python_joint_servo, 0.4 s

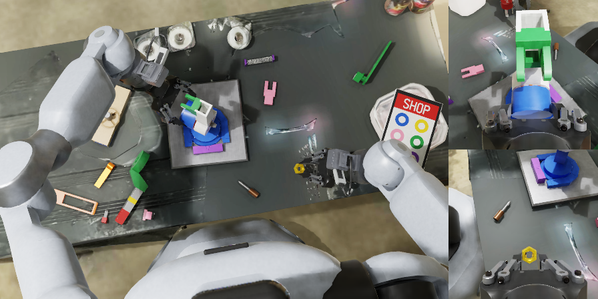R joints -79 44 11 94 -10 -11 -48, 265 -221 68, 18 47 -86, 96 -28 5, 24. L joints 8 -71 51 -45 -5 -21 69, 442 25 122, -35 -45 -82, -80 61 0, 64. Camera 118 1 1500, 16 -3 -99, -18 -98 0
right.servo_j([-1.385, 0.774, 0.184, 1.647, -0.174, -0.184, -0.842])
right.gripper.move(0.024)
left.servo_j([0.132, -1.235, 0.894, -0.792, -0.096, -0.368, 1.205])
left.gripper.move(0.064)

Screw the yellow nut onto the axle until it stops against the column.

right.servo_j([-1.397, 0.875, 0.254, 1.516, 0.003, 0.055, -0.818])
right.gripper.move(0.000)
left.gripper.move(0.022)
